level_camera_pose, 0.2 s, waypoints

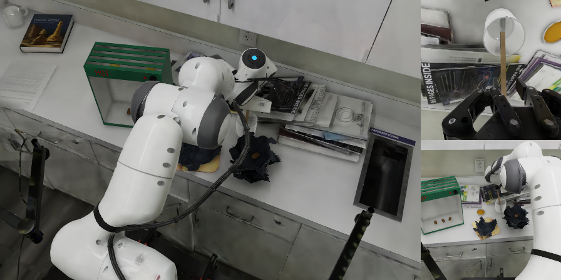R 146 1065 994, 7 91 41, -99 -1 17, 37. Camera 1227, 0 80 60, 100 0 0
R536766498507591541401499517037

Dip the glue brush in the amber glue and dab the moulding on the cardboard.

R536767498506592540401499517037
